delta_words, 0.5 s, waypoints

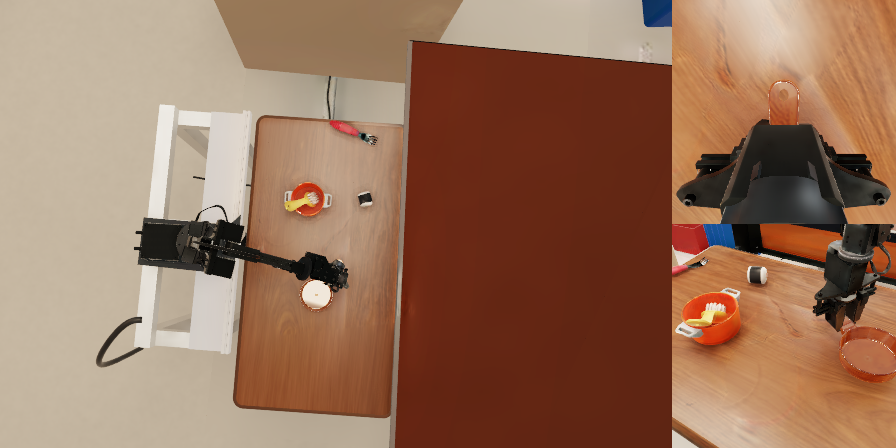R -9 1258 -20, -2 100 0, 80 1 -60, 22. Camera 1300, 0 100 8, 100 0 0

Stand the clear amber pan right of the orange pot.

R left 6 up 16 tipnear 1 cw 20 tipright 1 close 21
